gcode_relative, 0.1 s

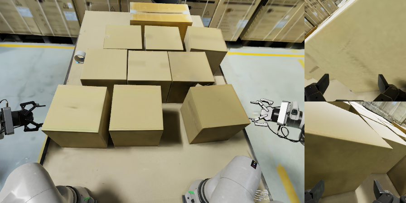R 397 -617 207, 50 76 -41, 84 -32 44, 89. L 409 492 163, 36 -86 -35, -81 -10 -58, 89. Camera -29 17 971, 53 -10 -84, -6 -100 8

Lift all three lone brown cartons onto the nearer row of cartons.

T1 G91 G1 X2.4 Y0.4 Z-6.2 A0.3 B-0.9 C1.6 S89.1
T2 G91 G1 X0.1 Y-0.2 Z-2.0 A0.1 B-0.7 C-1.0 S89.2
